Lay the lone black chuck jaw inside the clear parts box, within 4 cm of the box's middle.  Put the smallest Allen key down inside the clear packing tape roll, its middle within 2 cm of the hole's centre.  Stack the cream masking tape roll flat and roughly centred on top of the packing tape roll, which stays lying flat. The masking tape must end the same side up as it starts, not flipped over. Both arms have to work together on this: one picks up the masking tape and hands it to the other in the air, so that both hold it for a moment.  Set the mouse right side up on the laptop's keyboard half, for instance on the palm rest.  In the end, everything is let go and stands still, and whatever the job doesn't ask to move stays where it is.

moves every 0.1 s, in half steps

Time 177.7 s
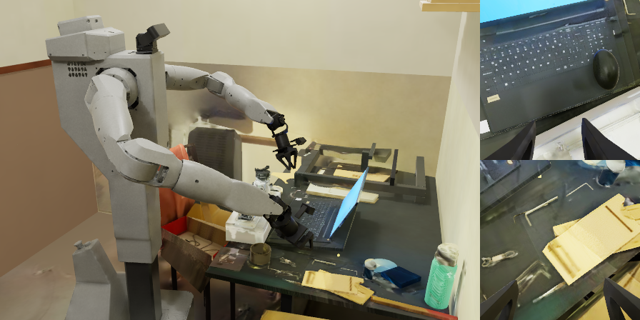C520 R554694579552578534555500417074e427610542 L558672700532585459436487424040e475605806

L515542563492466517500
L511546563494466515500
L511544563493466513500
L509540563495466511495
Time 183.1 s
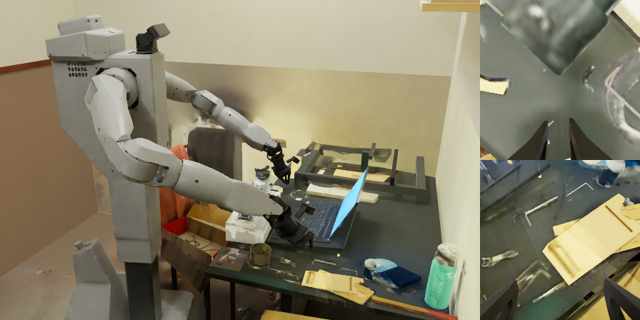C520 R554694579552578534555500417074e427610542 L563724783535593513534500406018e453629814

L496486515503536506500e490486517
L493490511500536504500
L487496511501536506500
L492492515503536506500
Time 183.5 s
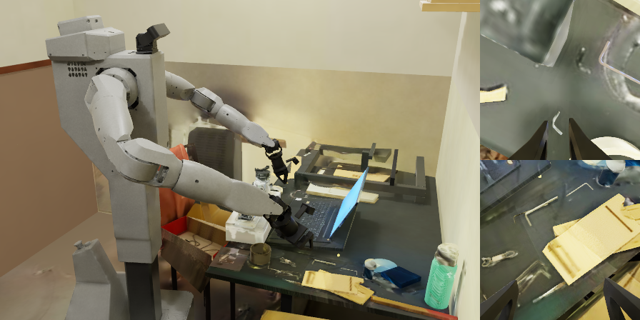C520 R554694579552578534555500417074e427610542 L560724783533594504510501401018e451626817

L498486514503536506500
L501480512500536504500
L502482514500534504500
L498486518503534506500
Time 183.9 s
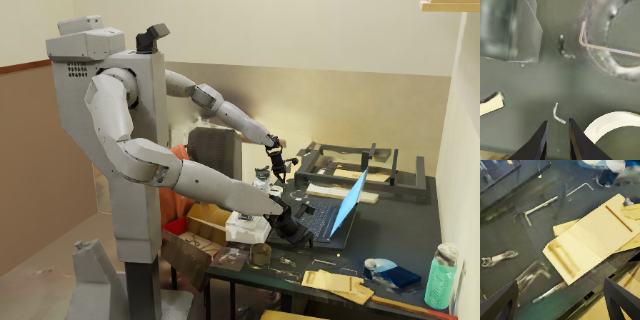C520 R554694579552578534555500417074e427610542 L558723784528596494478501402018e452621820

L498488516503534506500
L501486512502534504500
L501484512502532502500e517464506
L507490509500524502500e516472500
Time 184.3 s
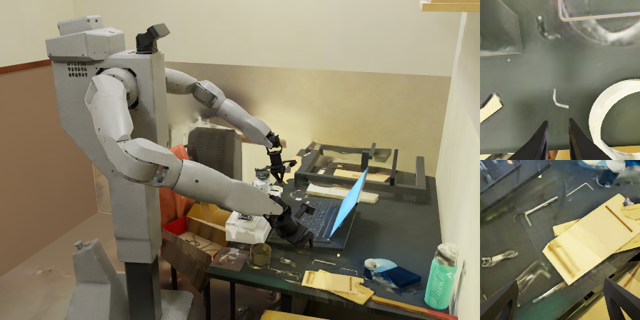C520 R554694579552578534555500417074e427610542 L554724785521597490455500411018e454617820

L517490508500518500500
L523492504500508496500
L515502492
L507504491
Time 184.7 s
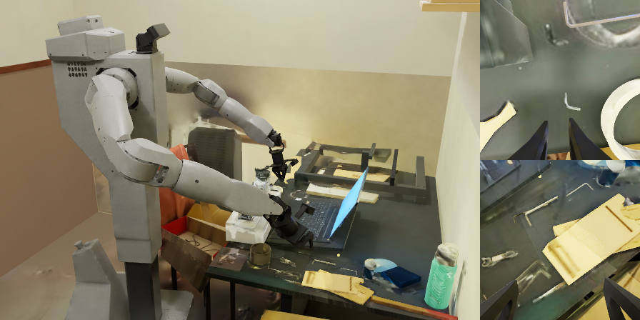C520 R554694579552578534555500417074e427610542 L558723787521597489450501413018e456616820

L501502492
hold
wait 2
L502502500
L504506498
